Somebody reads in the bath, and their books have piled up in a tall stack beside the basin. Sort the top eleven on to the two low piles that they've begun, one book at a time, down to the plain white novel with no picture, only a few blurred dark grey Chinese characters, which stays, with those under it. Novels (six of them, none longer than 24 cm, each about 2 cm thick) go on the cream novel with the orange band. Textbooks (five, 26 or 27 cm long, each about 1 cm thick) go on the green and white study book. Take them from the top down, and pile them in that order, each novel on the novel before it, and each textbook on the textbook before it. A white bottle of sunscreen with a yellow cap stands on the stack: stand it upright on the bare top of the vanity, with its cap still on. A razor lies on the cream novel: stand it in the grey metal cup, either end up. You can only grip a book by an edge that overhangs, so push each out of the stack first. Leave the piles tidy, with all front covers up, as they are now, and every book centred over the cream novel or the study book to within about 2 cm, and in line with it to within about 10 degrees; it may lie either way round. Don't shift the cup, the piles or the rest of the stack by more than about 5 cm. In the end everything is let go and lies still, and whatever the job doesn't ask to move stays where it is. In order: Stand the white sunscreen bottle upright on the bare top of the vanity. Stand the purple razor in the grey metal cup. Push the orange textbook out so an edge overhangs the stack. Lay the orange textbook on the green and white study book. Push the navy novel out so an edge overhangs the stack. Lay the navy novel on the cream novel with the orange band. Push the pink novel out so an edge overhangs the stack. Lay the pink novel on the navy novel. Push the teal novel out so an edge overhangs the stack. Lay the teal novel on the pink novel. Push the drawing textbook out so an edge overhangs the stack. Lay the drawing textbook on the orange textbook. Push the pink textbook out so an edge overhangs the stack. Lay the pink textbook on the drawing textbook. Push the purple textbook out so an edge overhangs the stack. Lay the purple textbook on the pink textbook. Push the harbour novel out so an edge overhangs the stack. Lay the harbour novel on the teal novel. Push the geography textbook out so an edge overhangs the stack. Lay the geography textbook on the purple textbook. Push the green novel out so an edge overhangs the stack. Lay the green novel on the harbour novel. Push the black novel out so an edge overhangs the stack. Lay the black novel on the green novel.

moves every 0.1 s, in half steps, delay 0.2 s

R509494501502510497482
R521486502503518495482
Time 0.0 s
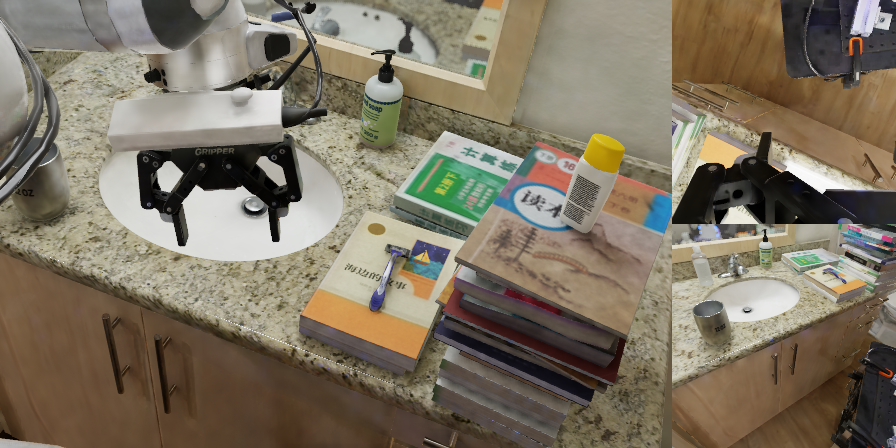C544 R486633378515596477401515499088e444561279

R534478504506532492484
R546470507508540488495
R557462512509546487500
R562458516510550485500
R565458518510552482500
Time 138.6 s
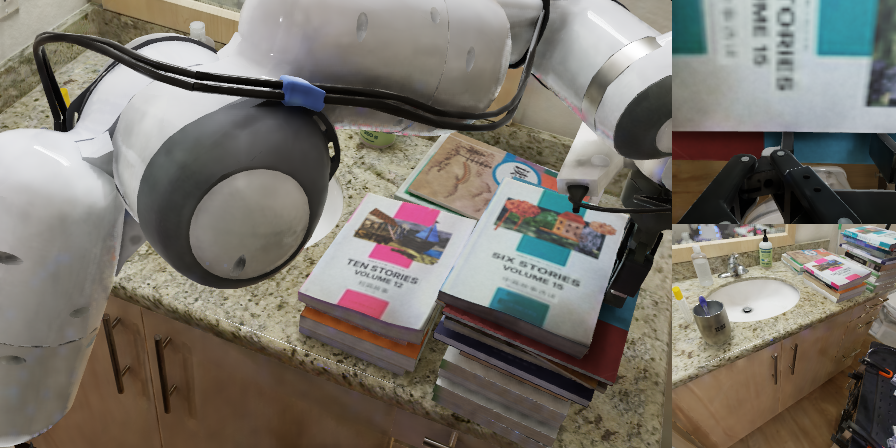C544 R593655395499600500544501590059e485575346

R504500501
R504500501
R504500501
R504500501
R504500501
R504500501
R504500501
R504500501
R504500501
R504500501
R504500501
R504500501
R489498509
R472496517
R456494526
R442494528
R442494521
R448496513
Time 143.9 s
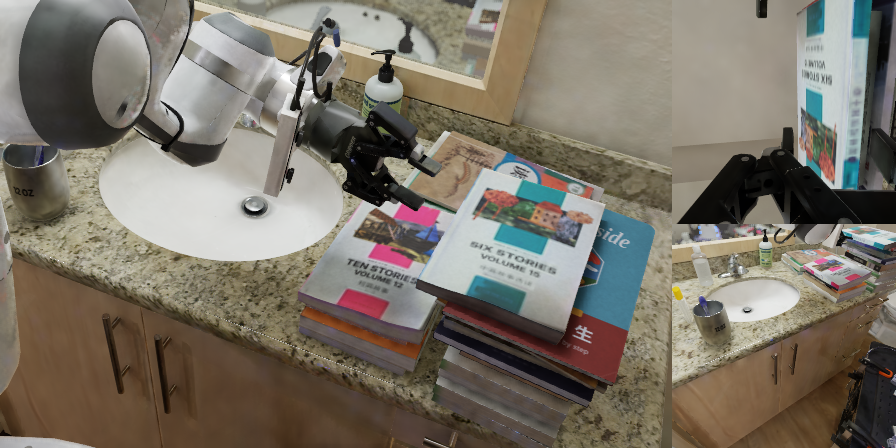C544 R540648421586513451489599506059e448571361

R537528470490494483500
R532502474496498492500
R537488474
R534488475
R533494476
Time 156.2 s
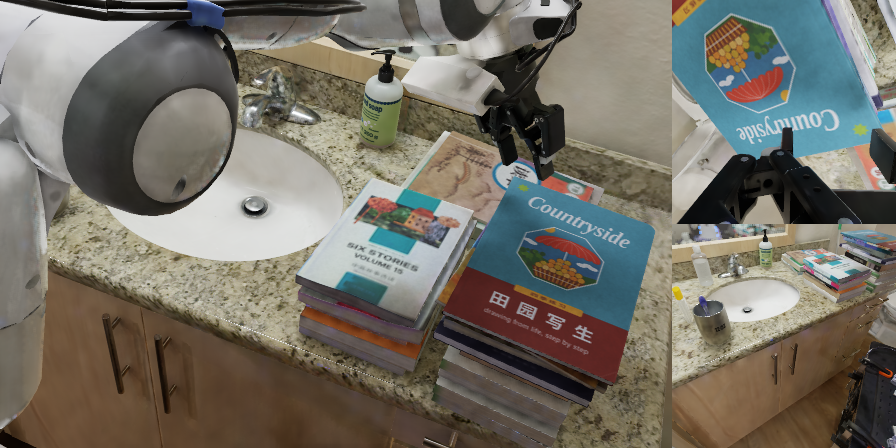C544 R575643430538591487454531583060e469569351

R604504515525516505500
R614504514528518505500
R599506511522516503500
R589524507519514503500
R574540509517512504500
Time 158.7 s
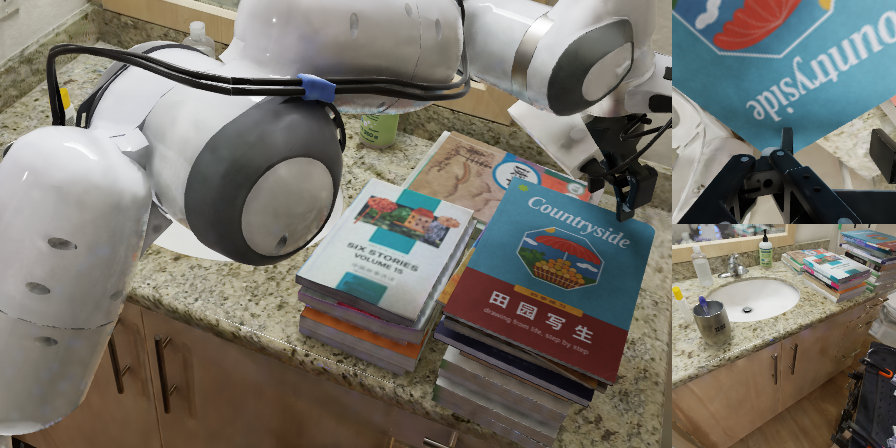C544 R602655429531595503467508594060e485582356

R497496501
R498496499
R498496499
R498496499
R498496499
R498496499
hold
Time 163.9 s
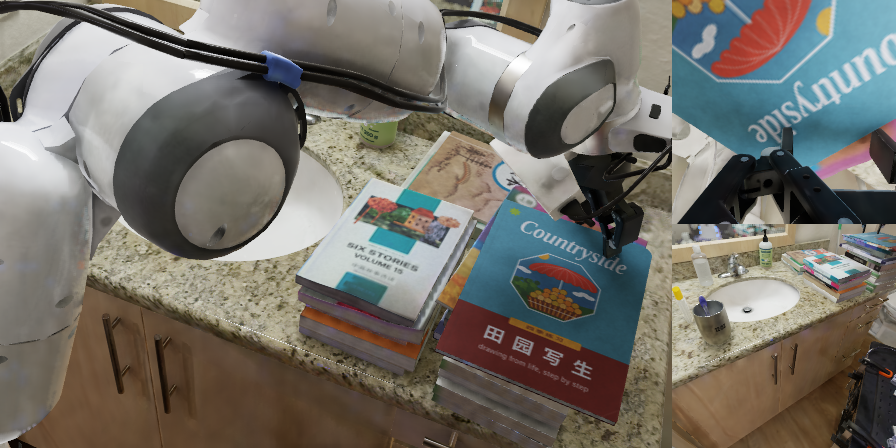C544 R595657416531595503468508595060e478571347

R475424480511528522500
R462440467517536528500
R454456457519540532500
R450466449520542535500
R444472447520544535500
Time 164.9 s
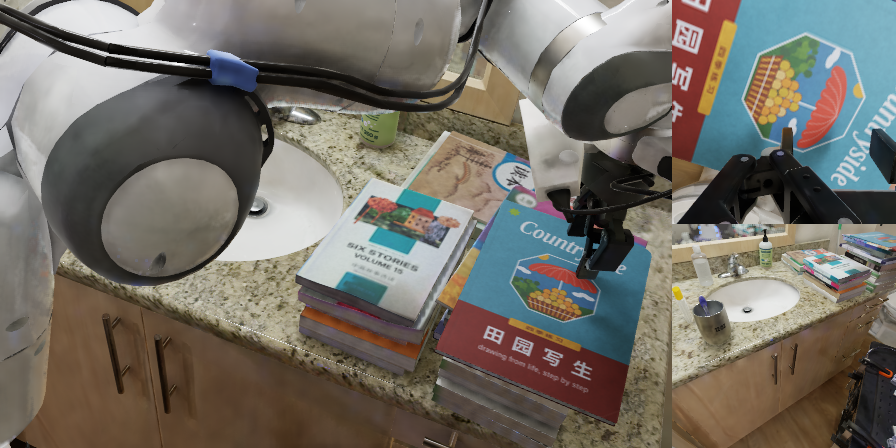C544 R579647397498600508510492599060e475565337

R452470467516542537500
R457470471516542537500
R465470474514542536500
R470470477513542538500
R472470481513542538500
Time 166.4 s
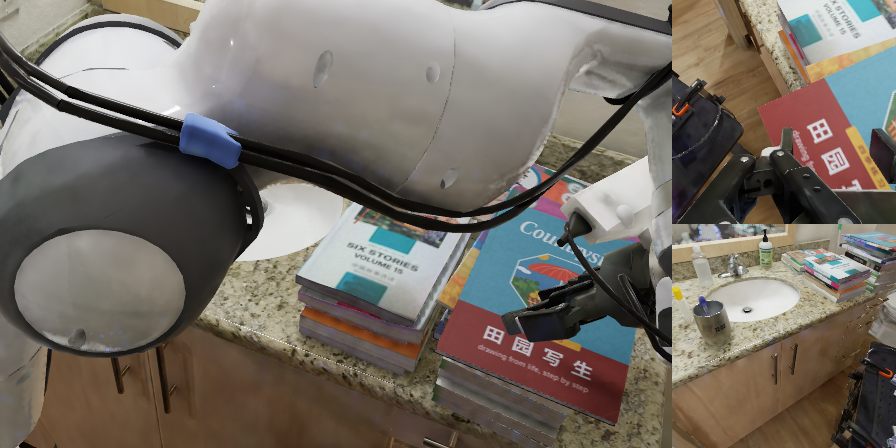C544 R559643374450575544577515562060e479564326

R509482497506538541500
R508484496508536542500
R509486494507536543500
R510488492507536543500
R512490493507536543500
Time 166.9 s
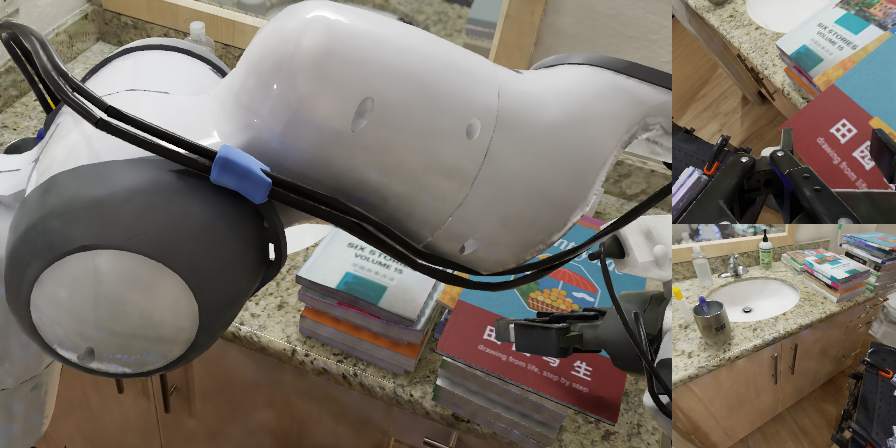C544 R557643370444559558583535544060e483566325

R514492493507536543500
R514492493507536543500
R517492492507536543500
R518494491507536543500
R520496489508536544500
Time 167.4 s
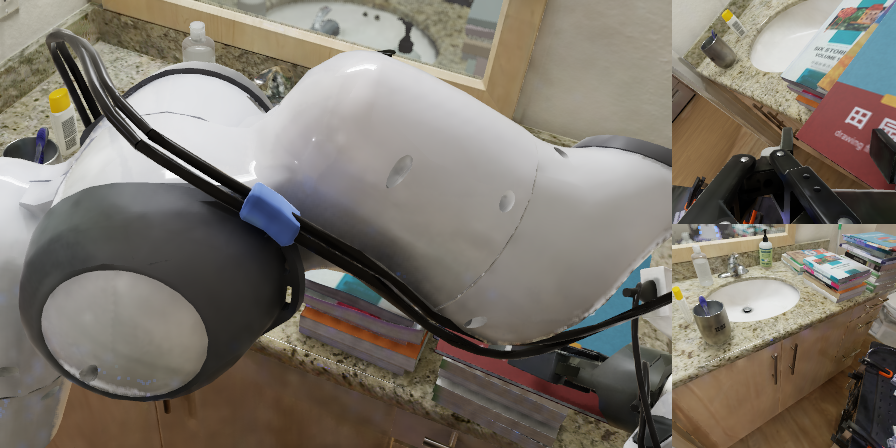C544 R556645366445543572578556526060e486568323

R520496489508536544500
R522498489508536544500
R525500488508534544500
R526502486508534544500
R529504486508534544500
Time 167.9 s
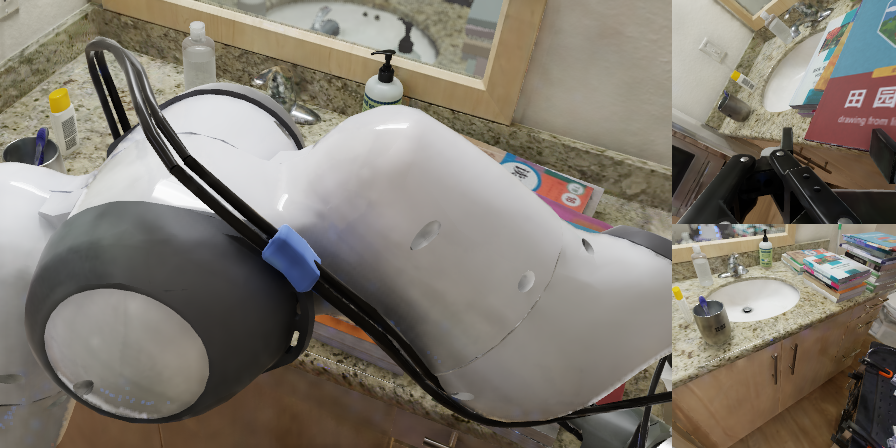C544 R556649361455525586562578510060e489570320

R530508484508534544500
R530510484508534544500
R530510484508534544500
R533508484508534544500
R534506482508534544500
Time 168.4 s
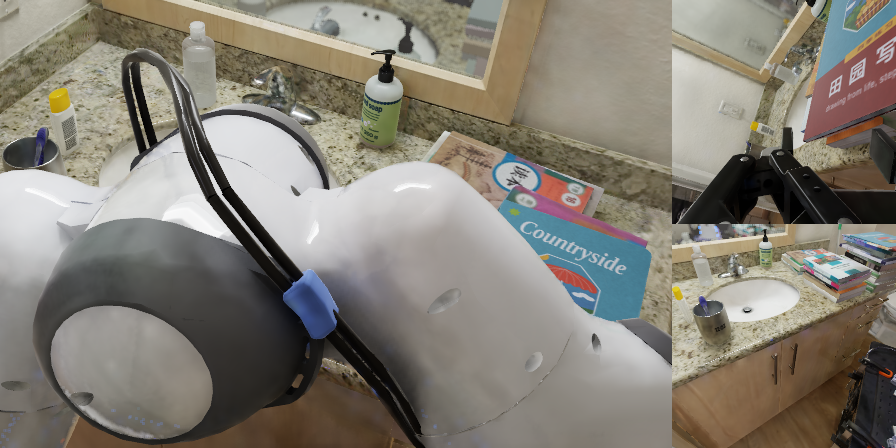C544 R557653358468513594542591502060e491571318

R535506480508534544500
R536508479508536544500
R536510479508536542500
R536508493507532536500
R538506509504528529500
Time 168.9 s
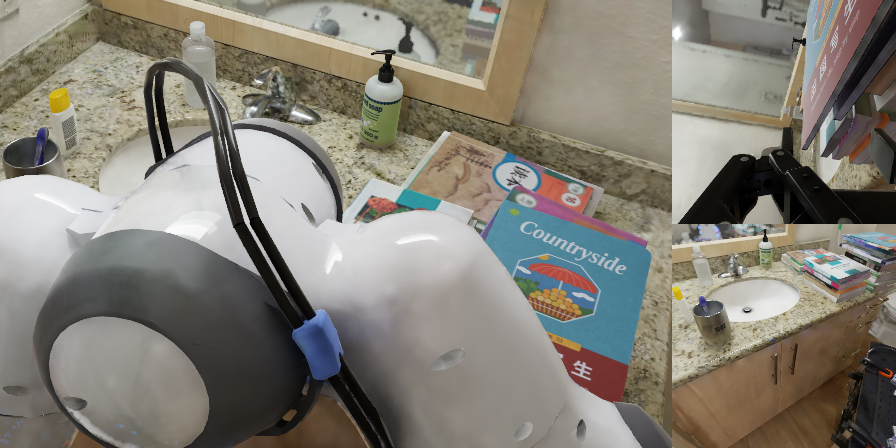C544 R558658354486502599514599500060e492571317

R535498534502518518500
R533488551500510510500
R532482549501506503500
R533476551
R532476546
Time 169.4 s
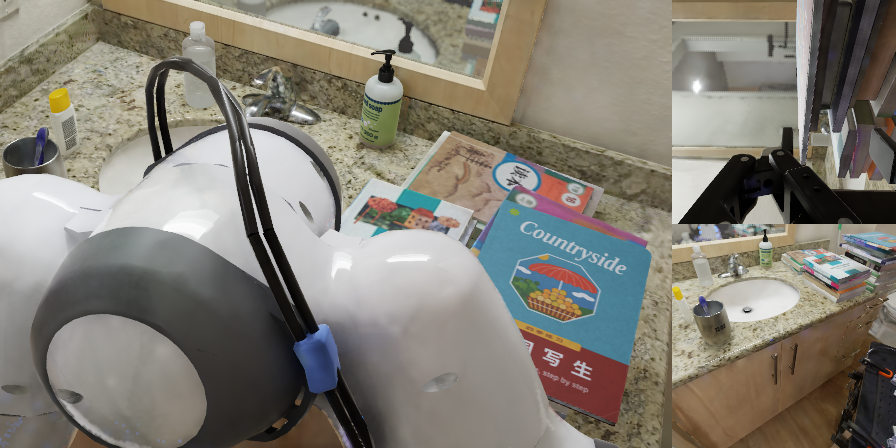C544 R558661357496499600499600501060e491571317

R531476543
R532476534
R532478531
R532478527
R532478527
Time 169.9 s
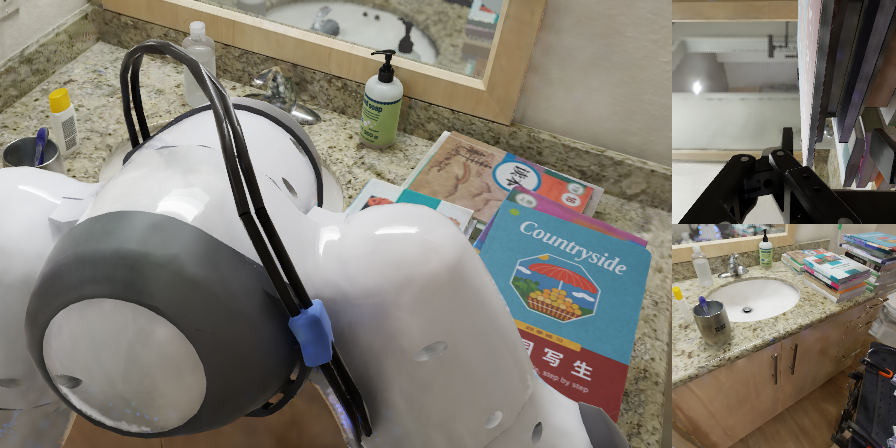C544 R558660364496498600499600501060e489570319

R533478530
R533478530
R531478529
R533478522
R533480515
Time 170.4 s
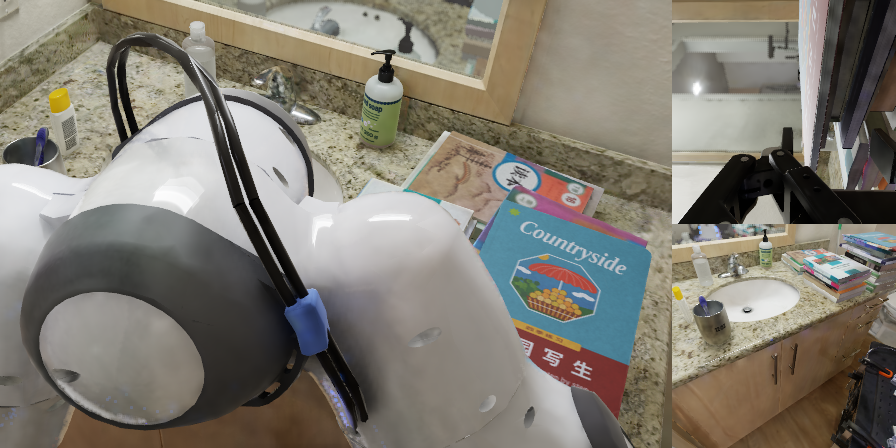C544 R558660367496499600499600501060e488569320

R534480511
R535480509
R535480509
R535480509
R529482507
R523486506
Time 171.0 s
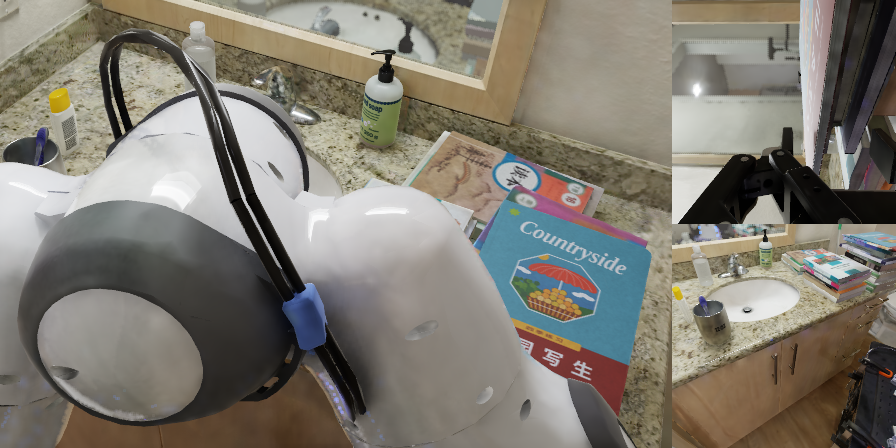C544 R560659368498498600499600502060e488569320

R516492501
R508500498
R504504498
R501506496
R499506497
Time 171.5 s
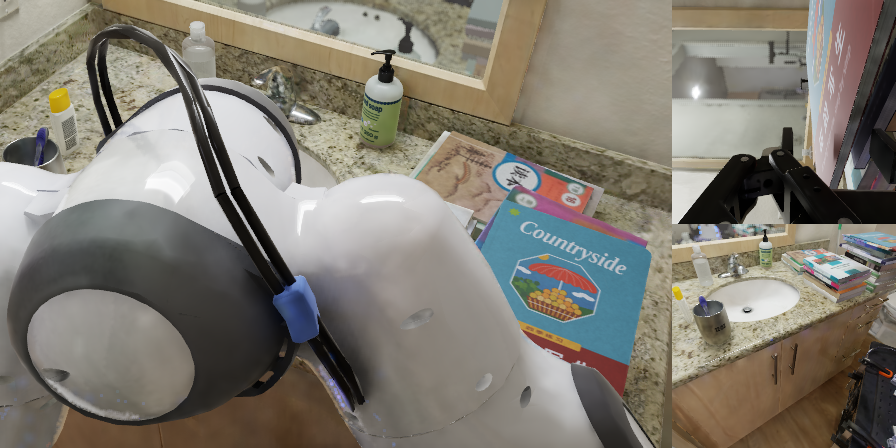C544 R562657369498499600501600501060e487568320

R498506499
R498506499
R497506501
R497504501
hold
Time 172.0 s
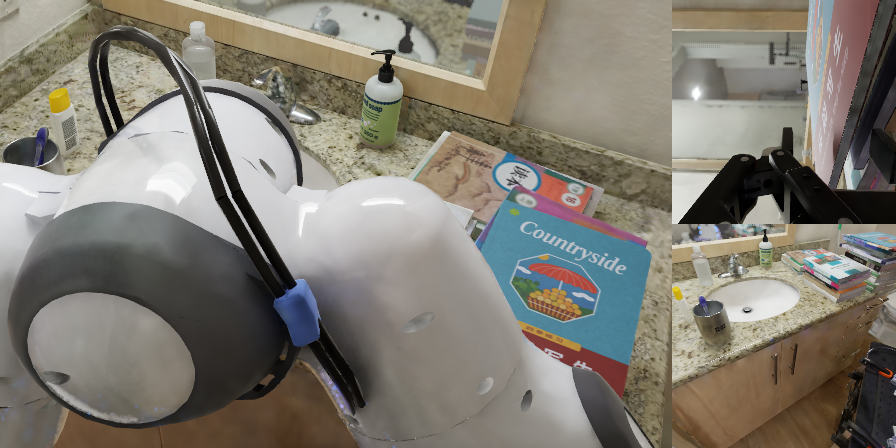C544 R563657369499499600500600501060e487568320

hold
hold
hold
R498498496500498500460
R496498495500498500460
R496498495500498500460
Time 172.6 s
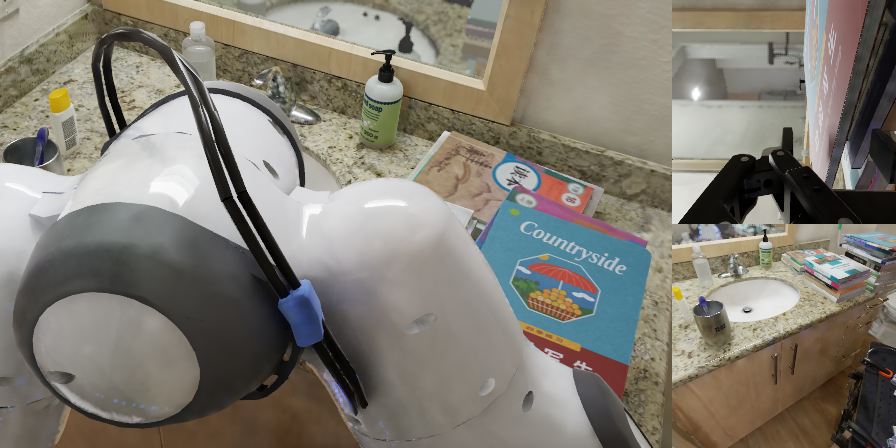C544 R562658369499499600500600501057e488569320

R496498495500498500460
R496498495500498500464
R496498495500498500474
R496500495500498500484
R496502495500500500492
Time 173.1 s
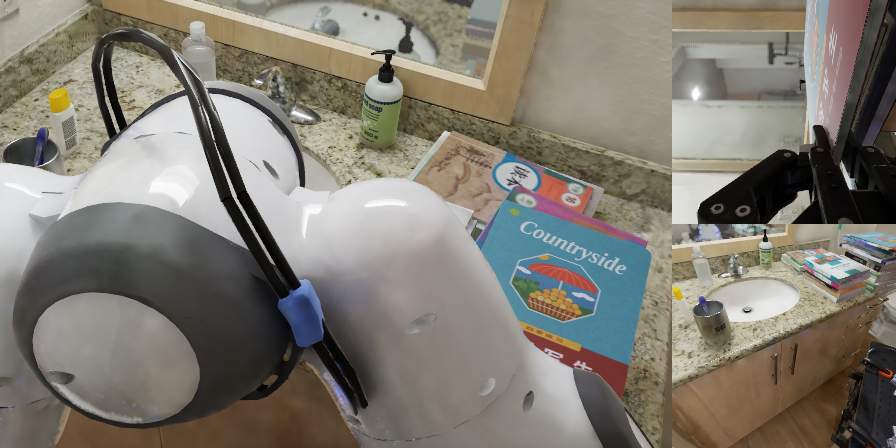C544 R563657369498499600500600501008e487568320

R491474496498496499492
R487448498497492501492
R472428510493478500492
R460410524489464502492
R451404537489454502492
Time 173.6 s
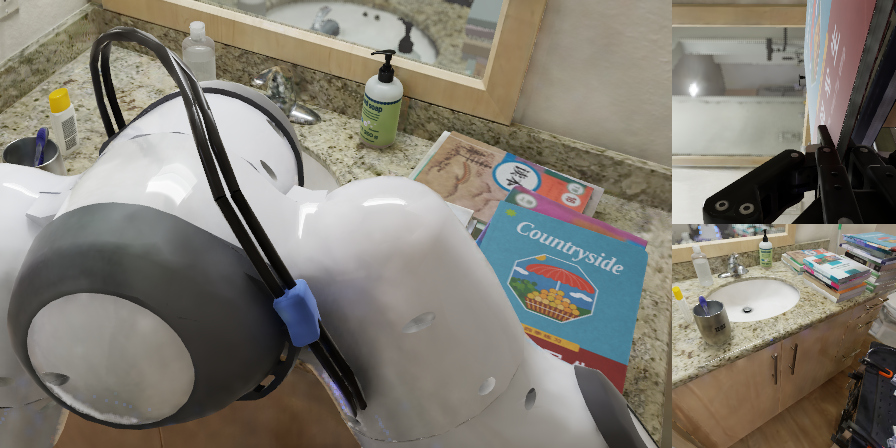C544 R561656368494501600500600499008e486568319

R449408547487450501492
R448420552486450500491
R448432554486448500492
R448440554485448497492
R450444553485448494492
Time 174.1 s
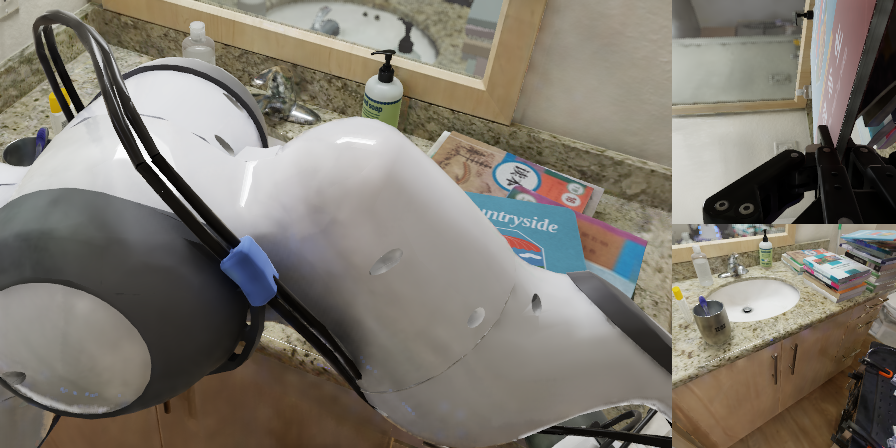C544 R552644374464511593501599488008e482565320

R452450552484450492492
R454454551484450492492
R455458552482450490492
R456460550483448489492
R458464551483448489492
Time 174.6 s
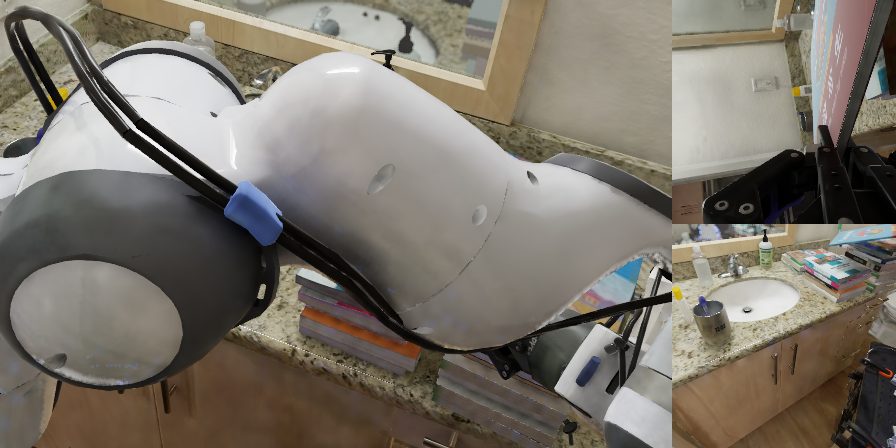C544 R542638382438524574511597477008e482566324

R458468551482448488492
R460470552482450488492
R460472552483450486492
R458472551483450486492
R458472551484450484492
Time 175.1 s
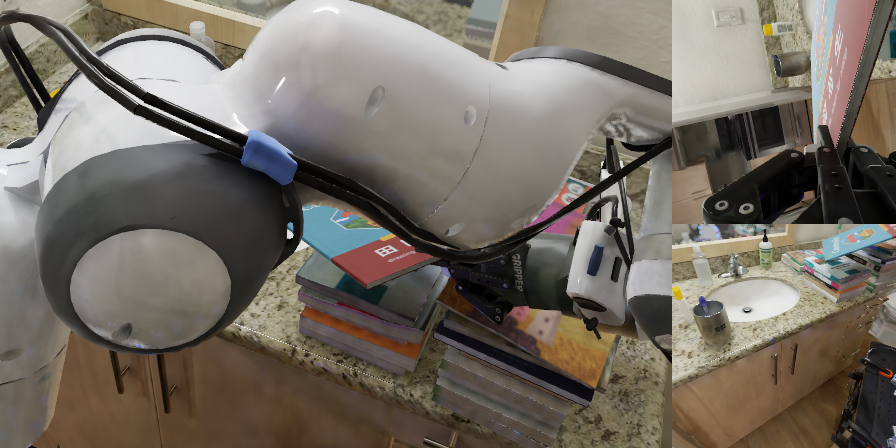C544 R533636389421539547527591470008e482567331

R461472551484450484492
R461472551484450484492
R464472550485450483492
R465474549485450483492
R467474548486450481492
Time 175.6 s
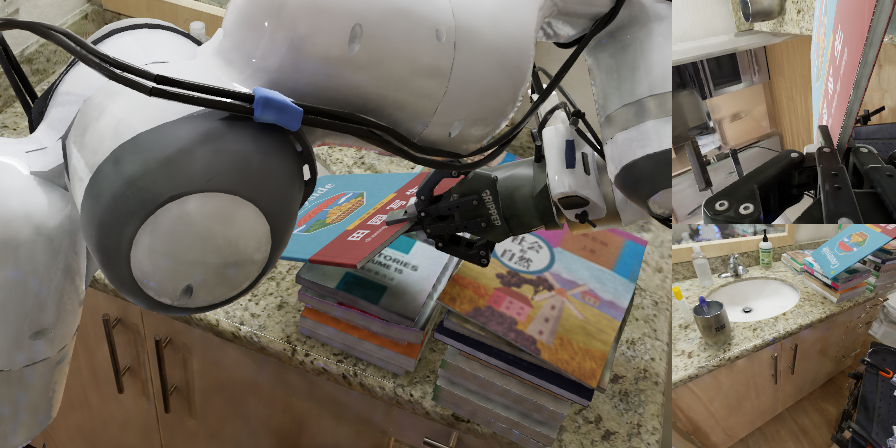C544 R525634396416552515547583470008e482570339

R469474546488448482492
R471476546489448480492
R475476544492448480492
R478478543495446479492
R482478541495446479492
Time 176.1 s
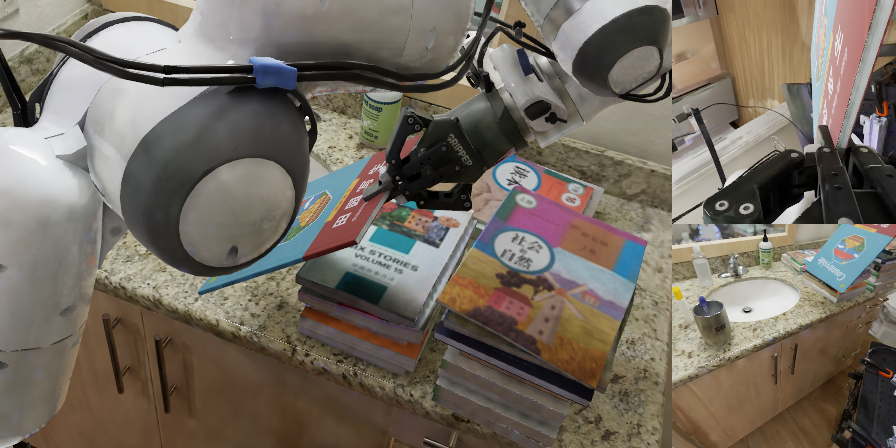C544 R519632403424563483566572478008e480573347

R484478538497446479492
R487478537499446480492
R491478535502446479492
R493478532502448479492
R495480533505448479492
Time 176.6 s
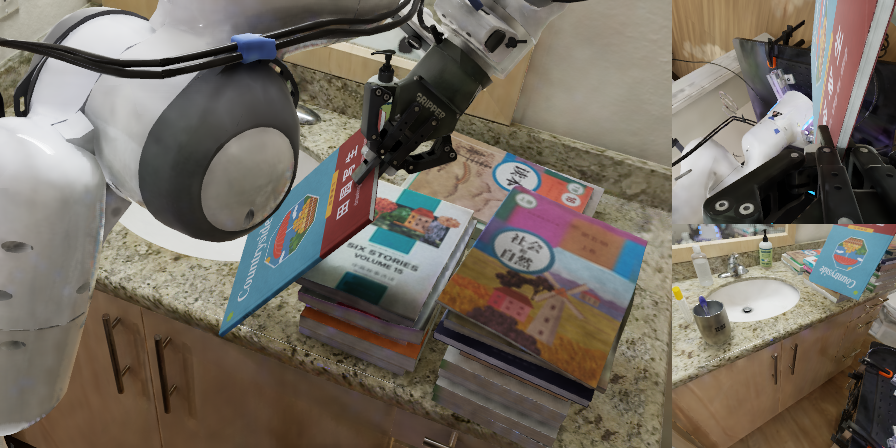C544 R517631408445573458581559497008e476575355

R496484534507446478492
R490486537510444478492
R478484536511444481492
R459482535508442484492
R441484533508440488492
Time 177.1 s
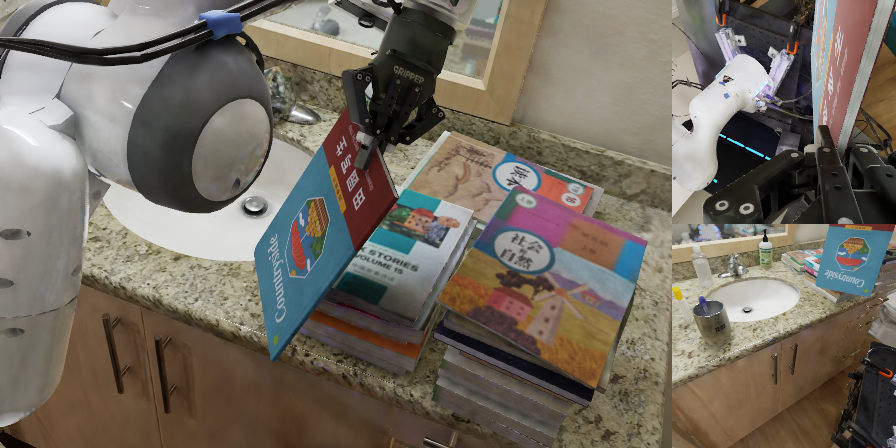C544 R519629413473579445586546522008e469575358

R423486535506438492492
R409488535503438495492
R400488534503442499492
R398490532501446503492
R407492526499452504492
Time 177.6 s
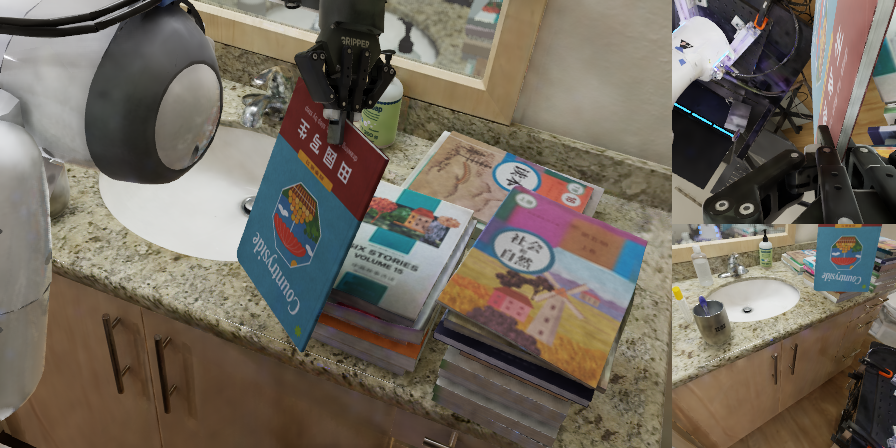C544 R508627421499580440578539550008e460571358

R410492526500456507492
R409494528499458509492
R405492530498458511492
R425492522499466509492
R424490526496464509492
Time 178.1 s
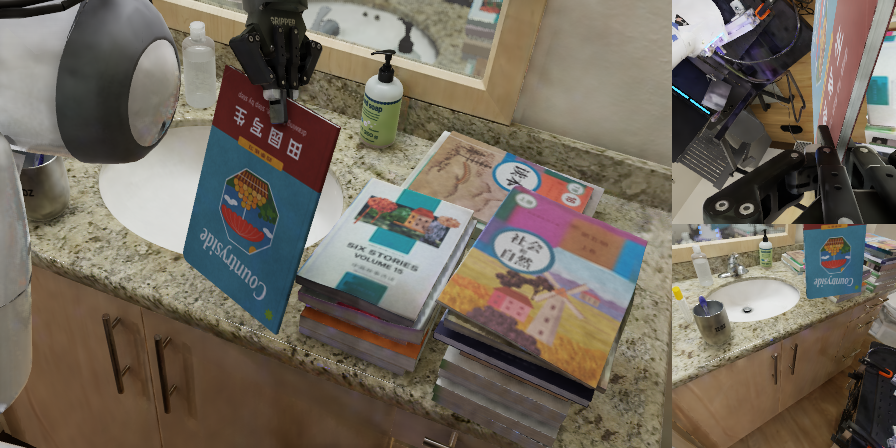C544 R490627428513578439562541567008e452569358

R422488529493460510492
R423488532492460509492
R420486543490454508492
R422482554489448509492
R434480562487442508492
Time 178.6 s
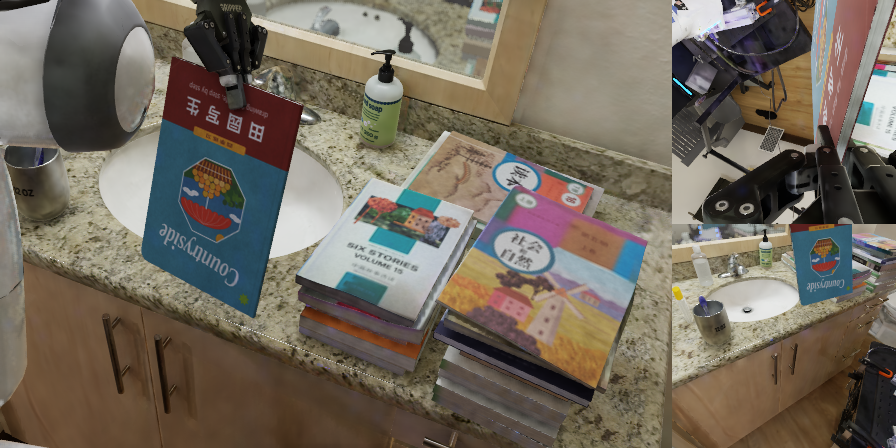C544 R480626433523577440548544576008e448570360

R445478567487440508492
R459478567486440507492
R471478567486442507492
R484478569487440505492
R492478572487440505492
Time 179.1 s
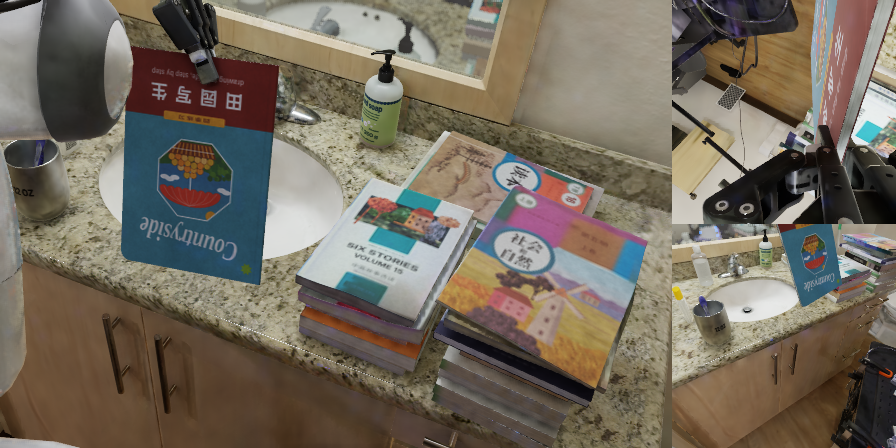C544 R472624443542573446520550584008e443573364

R501480573489438505492
R507480575489438505492
R514480575491438503492
R521480572491436503492
R523482566491438503492
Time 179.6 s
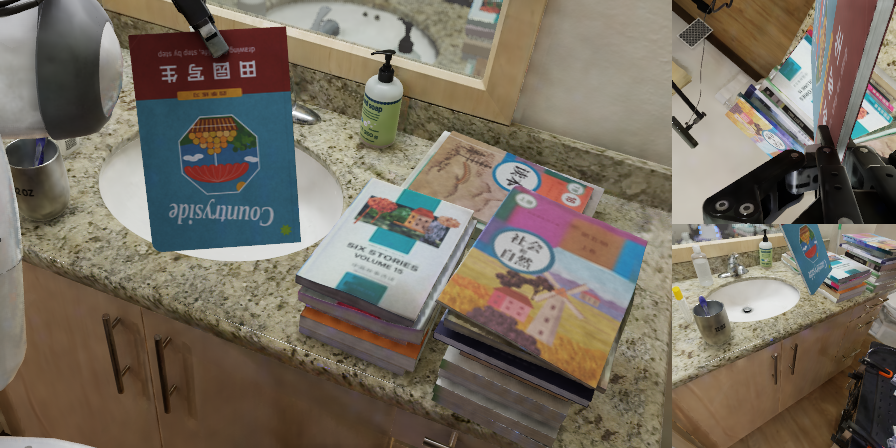C544 R476621455558570458492556582008e440575366

R522484556492444502492
R521486541492450502492
R515486527492458502492
R509484518492462502492
R505486513494468501492
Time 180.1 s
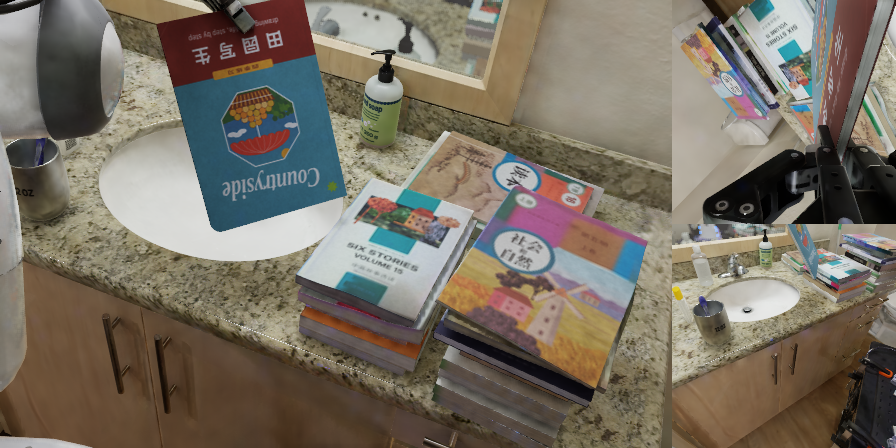C544 R483620466568568474470559575008e441574366

R500486510494470501492
R499488509496474502492
R499488509496474502492
R498488511496474502492
R496488507497476501492
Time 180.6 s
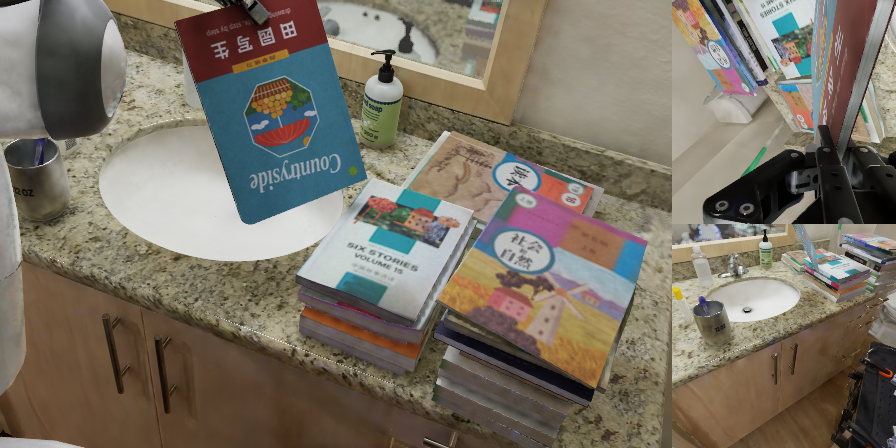C544 R486619469571567480462560570008e442573364

R491490503497480501492
R487490498497484501492
R483492496496486502492
R482492498496486502492
R482490498498488503492
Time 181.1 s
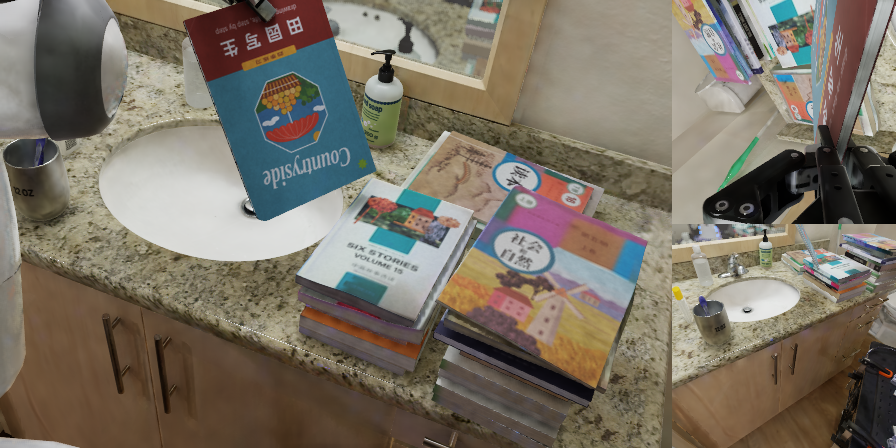C544 R488619470572567483459561568008e442572362

R485490497499490502492
R491494496499494502492
R496498495
hold
R502506501
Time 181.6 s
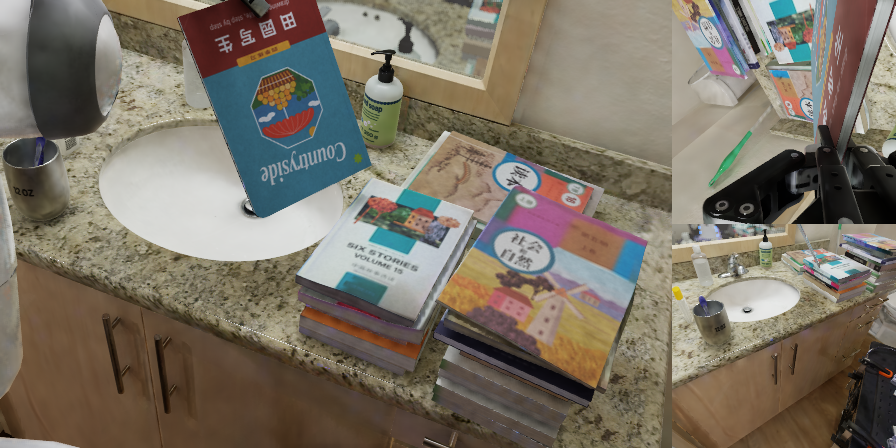C544 R486617470573568487455561565008e442570360

R502504504
R502502504
R501502503
R499502504
R499502504
R499502504
R499502504
R499502504
R499502504
R499502504
R499500504
R498500503
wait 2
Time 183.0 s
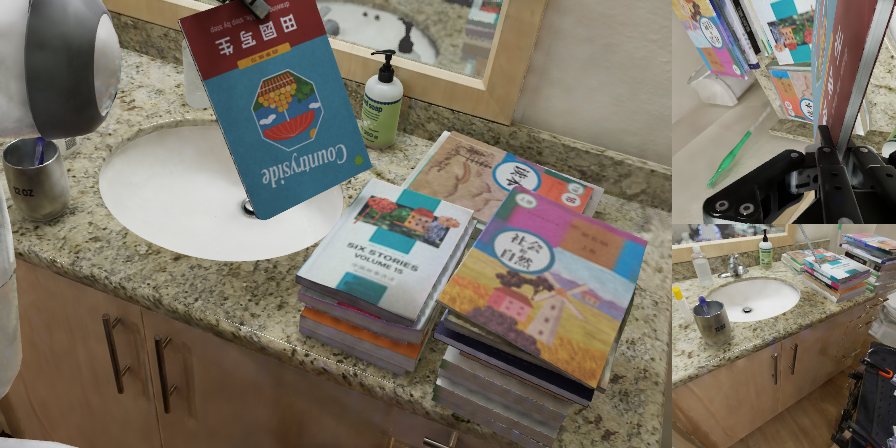C544 R486618470573568486455562564008e442570360

hold
hold
hold
hold
R514502512493496493492
